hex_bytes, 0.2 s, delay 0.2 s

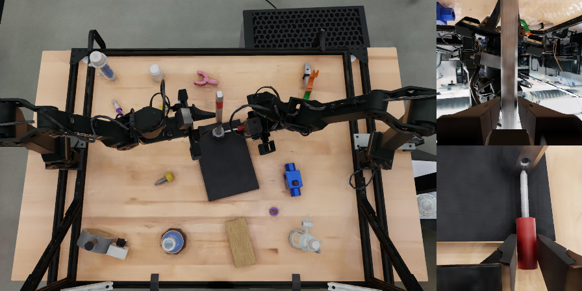R 78 923 260, -62 78 7, -23 -26 94, 15. L -9 767 237, 95 18 24, -24 0 97, 18. Camera 949, -1 98 21, 100 1 0

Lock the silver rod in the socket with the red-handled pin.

80C7F97E38187A87F1FFF800800800800800800FFF
